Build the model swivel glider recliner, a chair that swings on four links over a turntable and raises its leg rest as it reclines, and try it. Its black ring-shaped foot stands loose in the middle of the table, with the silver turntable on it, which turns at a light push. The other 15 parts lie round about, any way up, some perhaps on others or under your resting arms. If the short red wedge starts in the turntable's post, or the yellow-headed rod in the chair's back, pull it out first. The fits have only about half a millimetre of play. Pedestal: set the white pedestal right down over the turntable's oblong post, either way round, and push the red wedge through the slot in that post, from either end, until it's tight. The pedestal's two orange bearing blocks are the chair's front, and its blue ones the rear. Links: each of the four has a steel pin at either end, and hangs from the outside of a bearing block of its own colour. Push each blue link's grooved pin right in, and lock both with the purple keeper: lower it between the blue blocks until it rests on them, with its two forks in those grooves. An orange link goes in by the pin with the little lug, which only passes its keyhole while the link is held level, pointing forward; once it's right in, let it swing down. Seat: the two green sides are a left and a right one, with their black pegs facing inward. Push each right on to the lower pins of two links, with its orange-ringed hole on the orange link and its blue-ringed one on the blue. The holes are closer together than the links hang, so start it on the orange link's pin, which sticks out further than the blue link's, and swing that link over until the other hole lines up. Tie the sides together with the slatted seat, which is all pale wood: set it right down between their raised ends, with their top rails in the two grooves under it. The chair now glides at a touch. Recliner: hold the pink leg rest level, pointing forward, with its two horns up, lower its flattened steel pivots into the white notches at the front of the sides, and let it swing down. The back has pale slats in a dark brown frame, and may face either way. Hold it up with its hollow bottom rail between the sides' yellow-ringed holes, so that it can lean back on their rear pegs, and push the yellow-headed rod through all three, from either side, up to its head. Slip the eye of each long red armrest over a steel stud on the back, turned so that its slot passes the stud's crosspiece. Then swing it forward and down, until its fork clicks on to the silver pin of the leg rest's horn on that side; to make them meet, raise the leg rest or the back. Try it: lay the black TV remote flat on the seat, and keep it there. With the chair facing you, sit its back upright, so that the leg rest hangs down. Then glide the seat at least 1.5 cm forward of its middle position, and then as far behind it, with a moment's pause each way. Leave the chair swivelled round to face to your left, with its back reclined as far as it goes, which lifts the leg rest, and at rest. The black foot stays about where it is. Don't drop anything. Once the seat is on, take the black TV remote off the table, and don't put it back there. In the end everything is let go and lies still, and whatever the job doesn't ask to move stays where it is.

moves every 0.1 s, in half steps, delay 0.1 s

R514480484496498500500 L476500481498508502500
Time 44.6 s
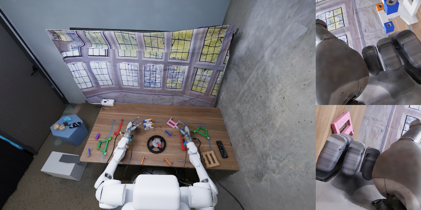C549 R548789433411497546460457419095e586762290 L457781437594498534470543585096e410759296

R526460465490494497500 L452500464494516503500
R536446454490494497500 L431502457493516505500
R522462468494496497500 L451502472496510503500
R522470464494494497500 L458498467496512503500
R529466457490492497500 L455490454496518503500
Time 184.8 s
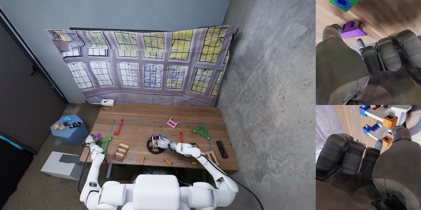C549 R506784380494586551584532457029e610743290 L345816412509586550402499519043e396753282

L501508506
L501510506
L502508504
hold
L500498502500500500460
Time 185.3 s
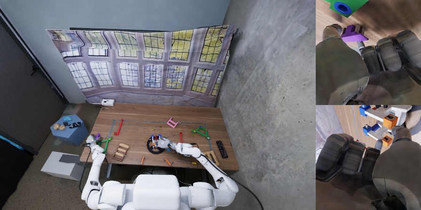C549 R506784380494586551584532457029e610743290 L345818414509586550402500519043e397754284

L498500500500500500460
L498500500500500500482
L500500500500500500482
L500500500500500500482
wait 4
L500486500
L500470500
L498442502
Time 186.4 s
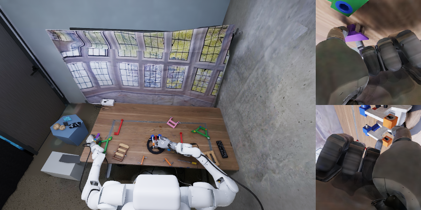C549 R506784380494586551584532457029e610743290 L346817414509586549402500519020e396753283

L496424502
L496446502
L498478500
L498500496
hold
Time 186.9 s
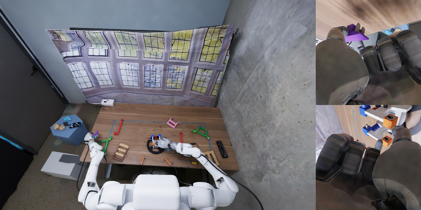C549 R506784380494586551584532457029e610743290 L345807414509586550402499519020e393751281

hold
hold
hold
hold
hold
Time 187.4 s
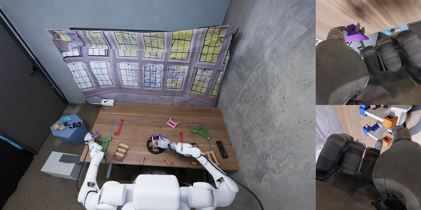C549 R506784380494586551584532457029e610743290 L345807414509586550402500519020e393751280

hold
L530494498500508500490
L559490497500516500490
L575488495500518498490
L547496494500512498490
L547494494500512500490
L557490493500514500490
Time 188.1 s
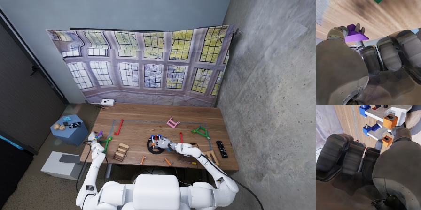C549 R506784380494586551584532457029e610743290 L357804413516586549404500530020e392750276

L575486495500518498490
L547494496500512498490
L547494496500512500490
L559490495500516500490
L575486495502520498490
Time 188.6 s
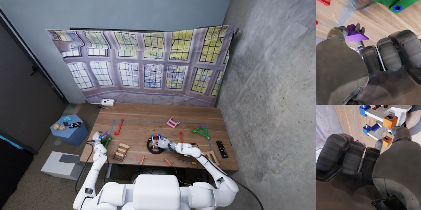C549 R506784380494586551584532457029e610743290 L373801413523585547409501542020e391749271

L547494494500512500490
L547496494500512500490
L561492495500516500490
L577488495500520498490
L549494496500512500490
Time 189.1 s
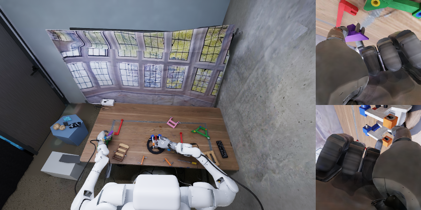C549 R506784380494586551584532457029e610743290 L386798412529585544415502553020e390748268

L549494496500512500490
L563492495500514500490
L577488495500518500490
L551492496500512500490
L549492496500512500490
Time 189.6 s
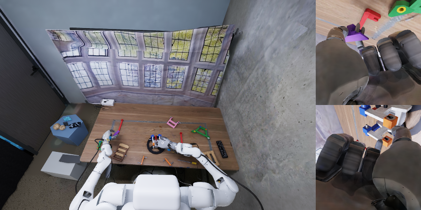C549 R506784380494586551584532457029e610743290 L401795411535584540422502563020e389746267

L561490495500516500490
L577488495502520500490
L549492498502512500490
L549494496500512500490
L561490495500516500490
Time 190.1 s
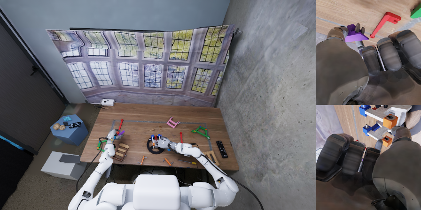C549 R506784380494586551584532457029e610743290 L413793410540584537430502571020e388745267

L577486497500520500490
L550488500500512500490
L550488500502512502490
L561486499502514502490
L577484497500518500490
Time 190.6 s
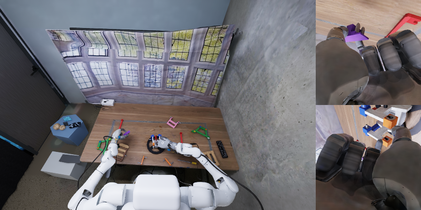C549 R506784380494586551584532457029e610743290 L429791409544584531440502580020e387744270

L550488500500512500490
L548488500502512500490
L561486499502516500490
L577482497500520500490e494492530
L550486502502512502490e495494524
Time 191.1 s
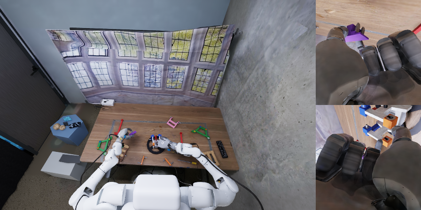C549 R506784380494586551584532457029e610743290 L443789408547584525449502586020e387744273

L548486502502512502490
L561486499500514502490
L577482499500518500490
L550484502502512500490
L548484502502512500490
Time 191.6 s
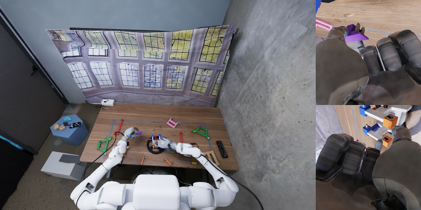C549 R506784380494586551584532457029e610743290 L457786407549585519460502592020e386744280

L563484499502514500490
L579482499502518500490
L552484502502512500490
L552482502502512500490
L564482500502514502490
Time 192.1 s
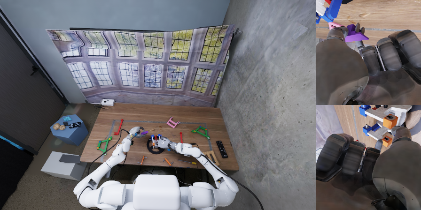C549 R506784380494586551584532457029e610743290 L470783407550585514471502596020e388745287

L579480497500518500490
L552482502502512500490
L550486504502510500490
L556492501500512500490
L563490499500514500490
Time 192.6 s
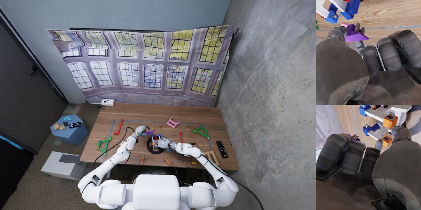C549 R506784380494586551584532457029e610743290 L484781405551586508481502598020e391746293

L550490504502510500490
L534492504502506500490
L524504503500504500490
L516514502
L514518502500504500490
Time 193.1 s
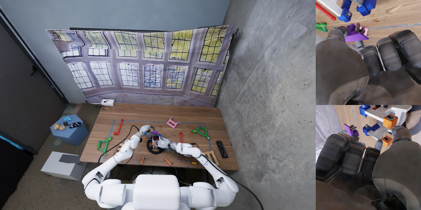C549 R506784380494586551584532457029e610743290 L493780405551586505488502599020e394748298

L512516499
L510512503
L510512501
L510512501502502500490
L510512501
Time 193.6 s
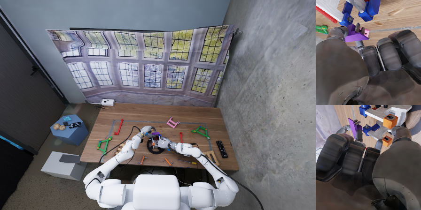C549 R506784380494586551584532457029e610743290 L495784405551586504490501599020e396749299

L506506501
L504502500
hold
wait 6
L502504502
L502508502
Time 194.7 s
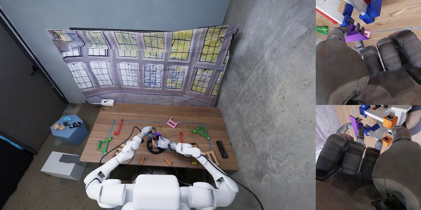C549 R506784380494586551584532457029e610743290 L496785405551586504490501600020e396749299

L502510500498500502490
L502508500
L500506500
L498506500
L500506500
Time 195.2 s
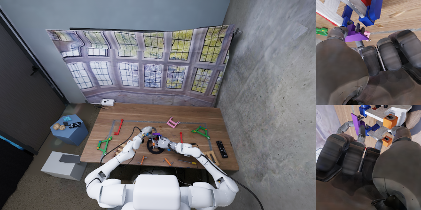C549 R506784380494586551584532457030e610743290 L496787406550587504490501600020e397750299

L500508500
L500512498
L500514498
L500518498
L500514498
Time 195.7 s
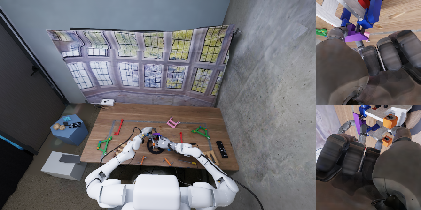C549 R506784380494586551584532457030e610743290 L496789406550587504490501600020e397750299

L500508498
L500504498
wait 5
L500506500
L500512500
L500510498
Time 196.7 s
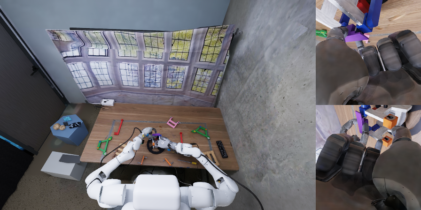C549 R506784380494586551584532457030e610743290 L496791406550587504490501600020e398751299

L500510498
L500512498
L500510498
L500506500
hold
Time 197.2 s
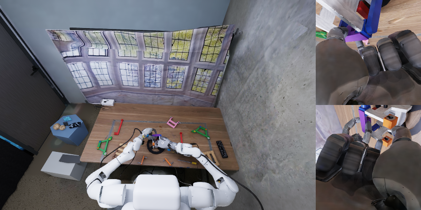C549 R506784380494586551584532457030e610743290 L496793405550587504490501600020e398751298

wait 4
L502500500
L502500500500502500528
L502500500500502500528
L500500500500500500522
L498496502500500498505
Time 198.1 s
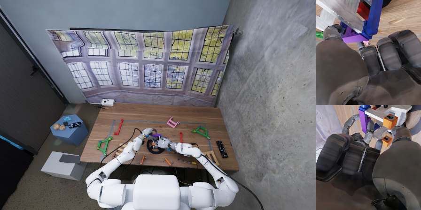C549 R506784380494586551584532457030e610743290 L496794405550587503491502600042e398751298

L500496502
L498496504
L498496504
L498496502
hold
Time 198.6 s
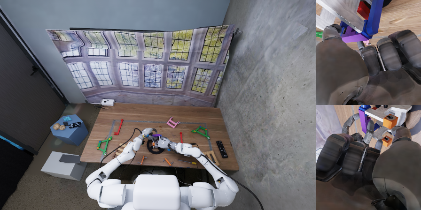C549 R506784380494586551584532457030e610743290 L497793405551586503491502600043e398751298

hold
hold
hold
R521486494491504509515 L486474498
R541474491484508518515 L472448499
R544480501491510511508 L474452501
